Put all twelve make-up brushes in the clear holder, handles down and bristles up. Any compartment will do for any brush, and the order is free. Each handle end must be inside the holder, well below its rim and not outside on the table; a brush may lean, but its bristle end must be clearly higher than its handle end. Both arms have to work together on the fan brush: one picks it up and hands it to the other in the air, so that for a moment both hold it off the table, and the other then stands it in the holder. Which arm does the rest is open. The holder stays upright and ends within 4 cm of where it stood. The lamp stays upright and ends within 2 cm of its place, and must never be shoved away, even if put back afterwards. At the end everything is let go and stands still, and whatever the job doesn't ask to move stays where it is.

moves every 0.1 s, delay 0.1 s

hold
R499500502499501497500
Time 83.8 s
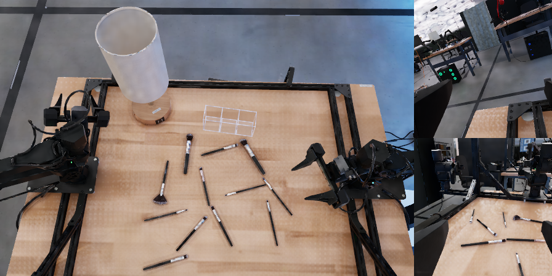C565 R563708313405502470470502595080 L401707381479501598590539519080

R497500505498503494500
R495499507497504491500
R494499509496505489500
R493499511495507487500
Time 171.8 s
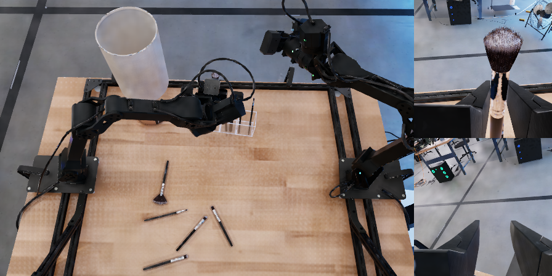C565 R549682422455533583587538532025 L507705390514539591599499485013

L501514500
L501514500
L500515500
L500515500
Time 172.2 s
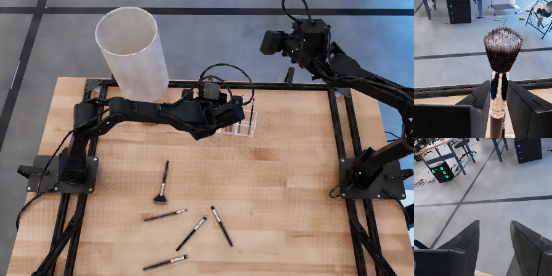C565 R549682422455533583587538532025 L507711390514539591599499485013

L500515500
L501515500
L501514499
L500514499
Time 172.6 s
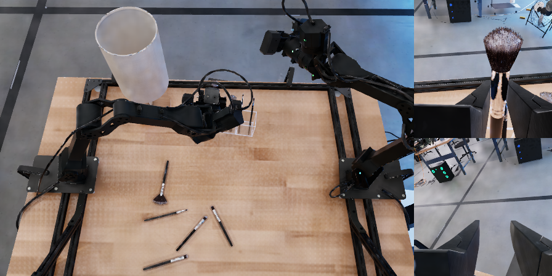C565 R549682422455533583587538532025 L507716390514539591599499485013

L500515499
L500515499
L500515498
L500514497
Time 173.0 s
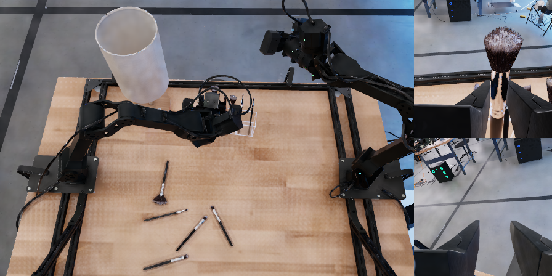C565 R549682422455533583587538532025 L507722390514539591599499485013

L500514497
L500513497
L500509498
L500507499
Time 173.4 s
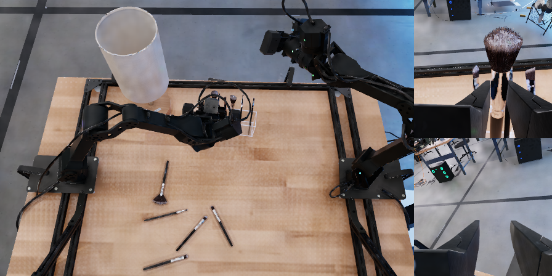C565 R549682422455533583587538532025 L507727388514539591599499485013

L500507499
L499506500500500501516
L500503500500500501516
L500501500500500500514
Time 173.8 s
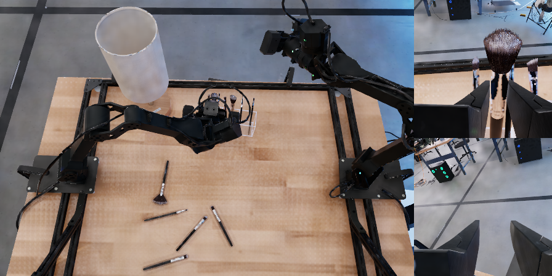C565 R549682422455533583587538532025 L507728388514539591599499485025

hold
hold
hold
hold
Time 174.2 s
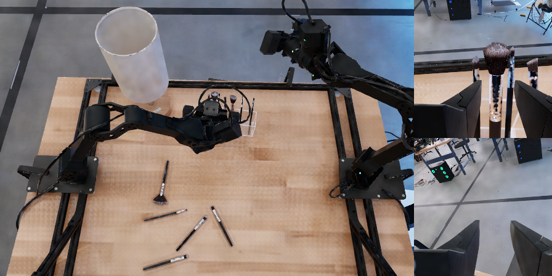C565 R549682422455533583587538532025 L507729388514539591599499485028

L500495496
L499491493
L499488491
L499489491
L498489492
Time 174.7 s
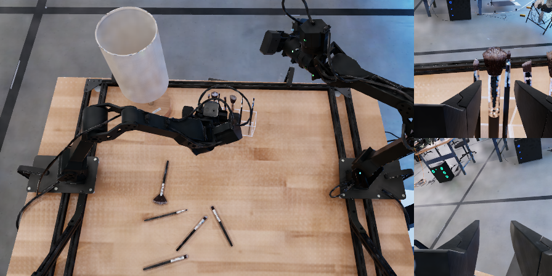C565 R549682422455533583587538532025 L507725385514539591599499485028

L498489491
L499493495
L500497498
hold
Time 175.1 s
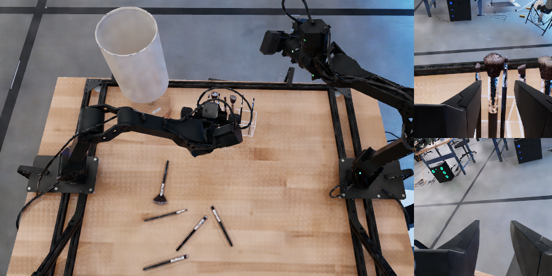C565 R549682422455533583587538532025 L506722383514538591599499485028

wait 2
L501501499499500499500
L505505495496501497500
L510511488491503495500
L514517480487504492500
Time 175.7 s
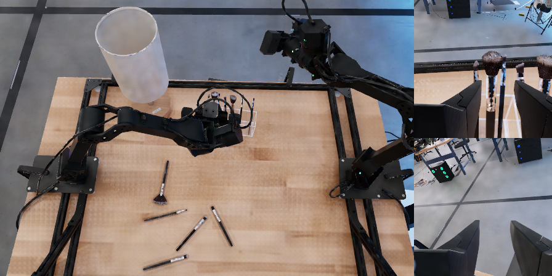C565 R549682422455533583587538532025 L508723381516543589599495484028

L516522473482505490500
L517526467478504489500
L517528460475503489500
L516528453472502489500
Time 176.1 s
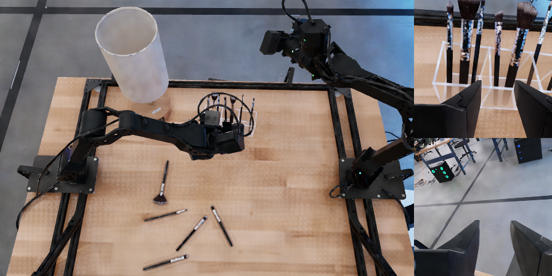C565 R549682422455533583587538532025 L514733368528563573596476484028

L514528447468501490500
L511526441466499492500
L506523438465496495500
L502519435465495498500
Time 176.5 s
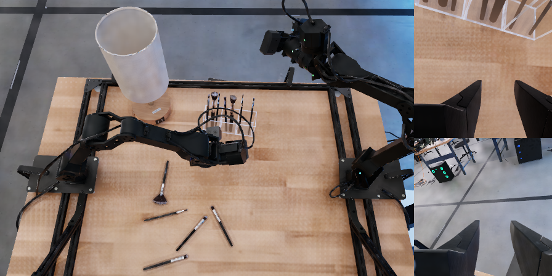C565 R549682422455533583587538532025 L518743345534585539592462502028

L498516435466494501500
L494511436467493503500
L491507440469491505500
L489504444471492507500
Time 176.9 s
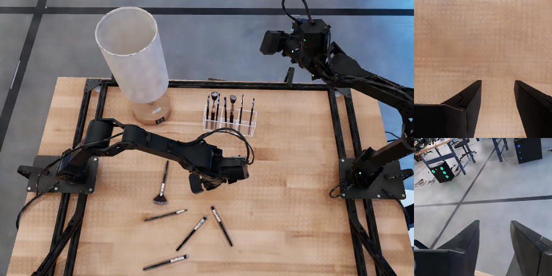C565 R549682422455533583587538532025 L515748319529596500592472528028

L488501451475493509500
L488498457478494509500
L489497466483494508500
L492498475488495506500
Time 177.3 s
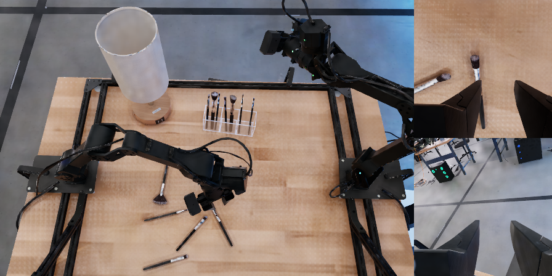C565 R549682422455533583587538532025 L511747302519595474590494543028

L495499485493498504500
L498500494497499502500
hold
hold
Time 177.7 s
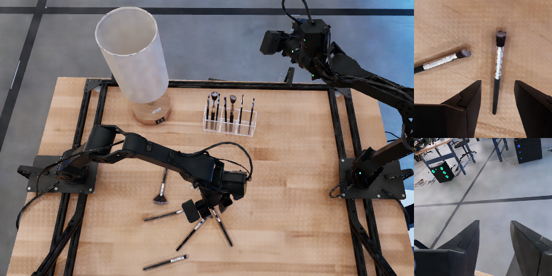C565 R549682422455533583587538532025 L509747299516594469589500545028

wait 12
L500504501
L499510503
L499512502
L499513502
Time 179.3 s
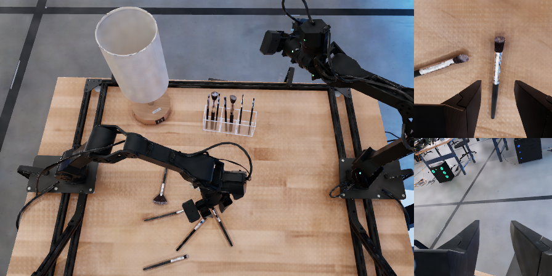C565 R549682422455533583587538532025 L510749299516594469589500546028

L500513501
L500513500
L500510499
L499508500
